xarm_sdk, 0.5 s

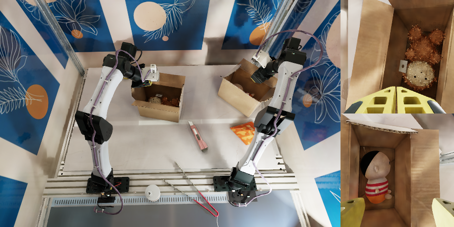R 475 -436 269, 53 17 -83, 67 -69 28, 67. L 424 92 269, 25 -53 -81, -94 4 -33, 0. Camera -169 -5 998, 50 0 -87, -1 -100 -1
right.set_servo_cartesian([475.0, -436.0, 268.6, 161.2, -28.7, 53.5])
right.set_gripper_position(609)
left.set_servo_cartesian([423.8, 92.1, 269.2, -158.1, -29.3, -103.8])
left.set_gripper_position(0)

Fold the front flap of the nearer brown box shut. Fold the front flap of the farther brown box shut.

right.set_servo_cartesian([477.3, -436.1, 262.7, 162.2, -28.9, 52.8])
right.set_gripper_position(600)
left.set_servo_cartesian([428.3, 74.6, 258.9, -159.4, -28.1, -111.3])
